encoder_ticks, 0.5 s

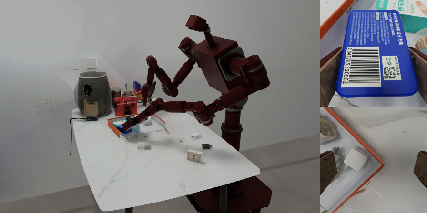R joints 161 -96 -91 -103 -15 137 31, 372 -289 120, 12 -10 -99, -62 -78 0, 74. L joints 3 105 -13 -38 -65 29 13, 574 -82 39, 38 -67 -64, -87 -50 0, 56. Camera 986 1678 841, -32 -88 -34, -94 34 0
3877,955,1016,878,1875,3610,2399,74,2077,3248,1899,1613,1308,2381,2196,56

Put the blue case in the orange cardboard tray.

3877,955,1016,878,1875,3610,2399,74,2076,3255,1932,1644,1255,2354,2223,49
